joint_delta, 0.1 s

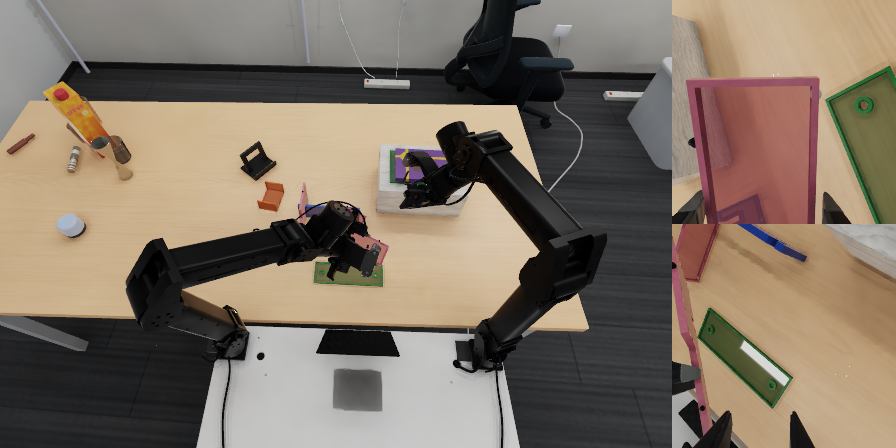R joints 21 93 88 -68 -28 -2, 295 -112 187, 3 54 -84, 44 -76 -48, 25. L joints -53 77 50 -17 3 70, 220 -4 123, 35 -60 -72, -69 35 -63, 53. Camera -189 31 905, 51 3 -86, 4 -100 -2

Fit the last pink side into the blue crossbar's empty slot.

R526578579455452490501 L499495504518501507459
